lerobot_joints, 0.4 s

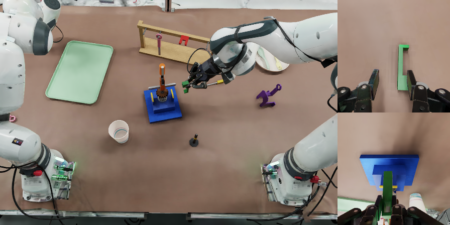R joints 24 5 18 -139 75 145 55, 336 -88 168, -13 66 -74, -97 -23 -4, 17. L joints -19 46 30 -100 27 153 -97, 702 708 49, 18 55 -82, 96 -28 2, 41. Camera -262 6 1100, 44 -1 -90, 1 -100 2
{"right_j1.pos": 24.0, "right_j2.pos": 4.9, "right_j3.pos": 18.4, "right_j4.pos": -138.7, "right_j5.pos": 74.7, "right_j6.pos": 145.4, "right_j7.pos": 55.1, "right_grip.pos": 20, "left_j1.pos": -19.2, "left_j2.pos": 46.4, "left_j3.pos": 29.9, "left_j4.pos": -99.9, "left_j5.pos": 27.1, "left_j6.pos": 153.5, "left_j7.pos": -97.0, "left_grip.pos": 48}

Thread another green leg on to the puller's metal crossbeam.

{"right_j1.pos": 24.0, "right_j2.pos": 6.4, "right_j3.pos": 18.5, "right_j4.pos": -136.6, "right_j5.pos": 76.0, "right_j6.pos": 143.7, "right_j7.pos": 55.7, "right_grip.pos": 0, "left_j1.pos": -20.4, "left_j2.pos": 48.5, "left_j3.pos": 30.9, "left_j4.pos": -97.7, "left_j5.pos": 28.6, "left_j6.pos": 152.9, "left_j7.pos": -97.1, "left_grip.pos": 49}
